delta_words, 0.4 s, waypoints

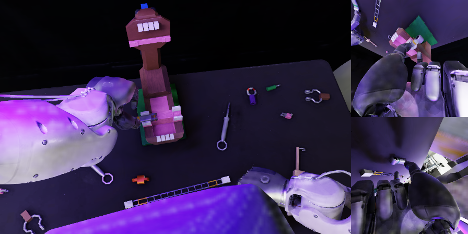R 133 754 97, -45 84 -29, 53 0 -85, 32, tips -49 -72 195, -46 -115 200, -27 -77 97, -7 -80 92, 12 -87 82. L -96 612 294, 16 99 4, -21 -1 98, 26, tips -47 74 189, -45 113 194, -27 81 96, -7 82 90, 12 88 79. Camera 798, 0 91 42, 100 0 0

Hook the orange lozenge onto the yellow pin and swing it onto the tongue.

R left 2 down 3 near 1 tipaway 0 open 2t500500500i500500500 L right 0 tipaway 0 open 2t500501500i500500500
